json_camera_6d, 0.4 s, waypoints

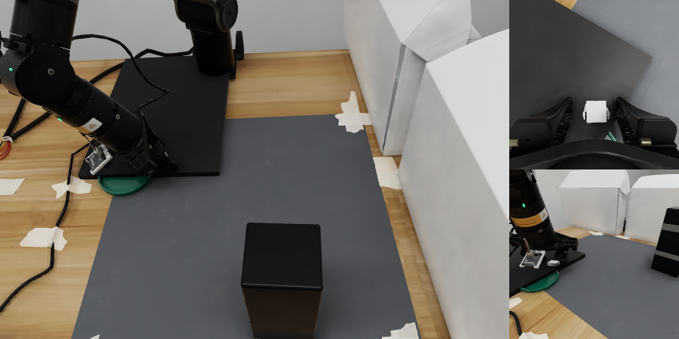R -147 -19 589, 43 38 82, 51 65 -57, 51. Camera 447, -7 -63 -77
{"arm": {"position": [-0.147, -0.019, 0.589], "rotation": [0.747, -0.660, -0.084, 0.507, 0.646, -0.571], "gripper": 0.051}}

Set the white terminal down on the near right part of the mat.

{"arm": {"position": [-0.147, -0.019, 0.589], "rotation": [0.747, -0.660, -0.085, 0.506, 0.646, -0.571], "gripper": 0.043}}
